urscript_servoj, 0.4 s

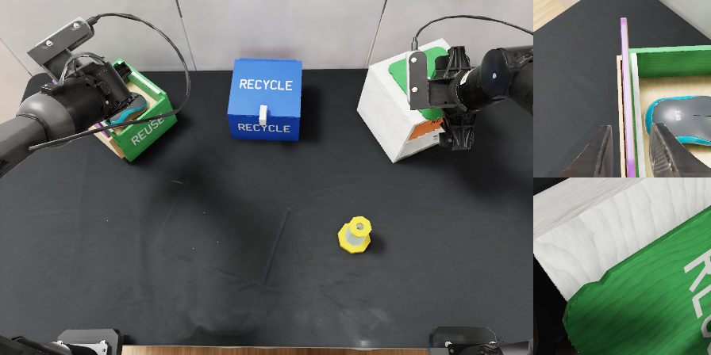R joints 2 101 -69 -3 37 -87, 422 -295 135, 42 1 -91, 91 2 42, 99. L joints -18 100 -67 54 54 -97, 413 329 188, 47 53 -70, 75 -66 0, 20. Camera -1 -5 718, 44 3 -90, 0 -100 -3
servoj([0.0364, 1.7617, -1.2064, -0.0566, 0.6497, -1.5225]) # right
rq_move(2) # right
servoj([-0.3207, 1.7513, -1.1729, 0.9404, 0.9360, -1.6868]) # left
rq_move(204) # left

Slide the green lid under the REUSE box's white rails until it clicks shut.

servoj([0.0323, 1.7474, -1.1913, -0.0545, 0.6820, -1.5208]) # right
rq_move(4) # right
